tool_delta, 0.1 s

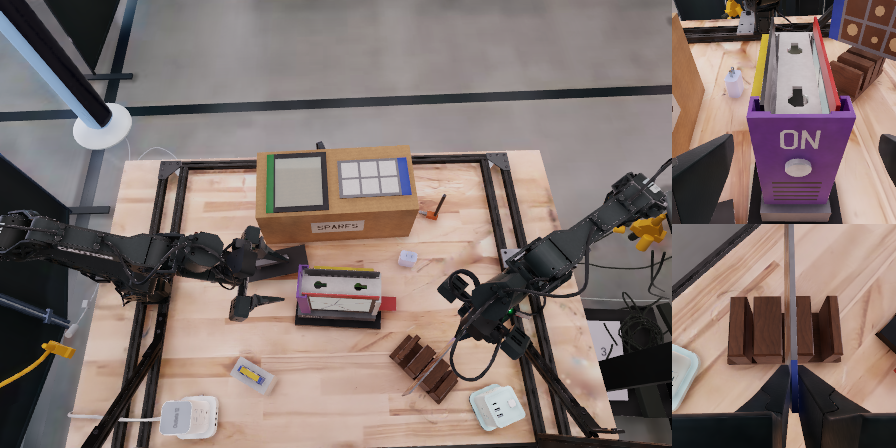R 248 861 147, -40 83 -39, -70 0 72, 3. L -120 835 255, 90 43 -5, -5 0 -100, 79. Camera 1034, 0 91 41, 100 1 0

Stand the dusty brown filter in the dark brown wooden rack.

R502500505501500499497 L500500500500500500501
